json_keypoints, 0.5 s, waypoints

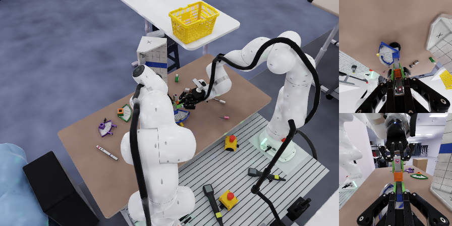R 426 -1 117, 16 99 0, 99 -16 2, 18. L 431 34 166, -6 -50 -87, 99 -16 2, 24. Camera -274 578 1171, 50 -38 -78, -60 -80 0
{"right": {"points": [406.3, -119.8, 117.7, 407.2, 1.7, 116.8, 444.8, -4.5, 117.7]}, "left": {"points": [438.1, 94.2, 269.4, 452.7, 30.8, 166.1, 409.0, 38.1, 165.0]}}

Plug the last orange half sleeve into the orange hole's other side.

{"right": {"points": [406.5, -119.8, 117.6, 416.3, 0.2, 117.1, 436.0, -3.0, 117.5]}, "left": {"points": [437.7, 89.3, 268.8, 440.2, 28.0, 165.2, 420.4, 31.3, 164.7]}}
